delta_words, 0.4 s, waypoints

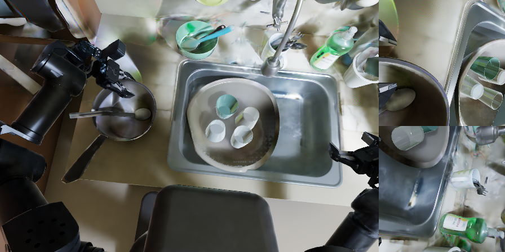R 487 734 170, -23 57 79, 96 0 28, 107. L -195 809 361, 62 77 -18, 2 -24 -97, 51. Camera 985, 2 96 27, 100 -2 0

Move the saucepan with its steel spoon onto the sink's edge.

L up 1 away 1 tipaway 0 close 41
